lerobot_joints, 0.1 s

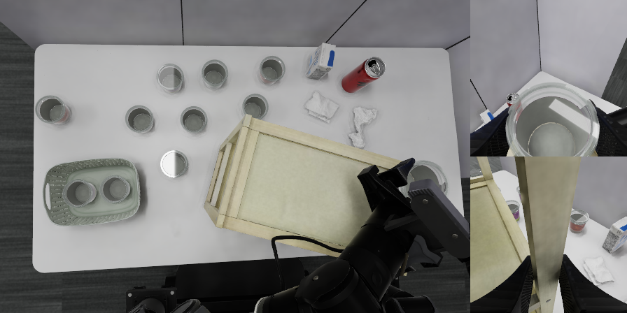R joints -1 69 -43 75 42 -96, 321 -168 274, 63 65 -42, 72 -69 0, 21. L joints -58 110 -146 4 65 2, 298 -118 496, 52 -74 -43, -82 -58 0, 64. Camera 307 189 935, 8 -11 -99, -2 -99 11
{"right_j1.pos": -0.9, "right_j2.pos": 69.0, "right_j3.pos": -43.5, "right_j4.pos": 75.0, "right_j5.pos": 42.3, "right_j6.pos": -96.2, "right_grip.pos": 21, "left_j1.pos": -57.7, "left_j2.pos": 110.2, "left_j3.pos": -145.8, "left_j4.pos": 4.1, "left_j5.pos": 65.0, "left_j6.pos": 2.5, "left_grip.pos": 64}

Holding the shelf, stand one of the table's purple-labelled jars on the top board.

{"right_j1.pos": -0.9, "right_j2.pos": 69.0, "right_j3.pos": -43.5, "right_j4.pos": 75.0, "right_j5.pos": 42.3, "right_j6.pos": -96.2, "right_grip.pos": 16, "left_j1.pos": -57.1, "left_j2.pos": 113.7, "left_j3.pos": -148.5, "left_j4.pos": 3.4, "left_j5.pos": 65.0, "left_j6.pos": 2.6, "left_grip.pos": 59}
